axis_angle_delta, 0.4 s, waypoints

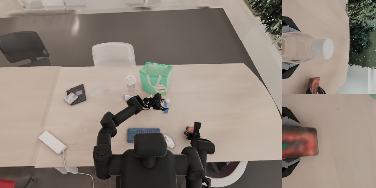R 305 -384 52, 54 -12 -84, -22 -97 0, 71. L 508 -179 160, 10 -89 -45, -99 -12 1, 58. Camera -124 45 1414, 51 -1 -86, 0 -100 1

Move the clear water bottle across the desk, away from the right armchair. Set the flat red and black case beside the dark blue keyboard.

right position: -1.3 1.9 3.0; rotation: -0.24 -0.90 -0.36 1.4; gripper: 3.0
left position: -2.4 1.3 2.8; rotation: -0.66 -0.62 0.44 1.0; gripper: 1.8
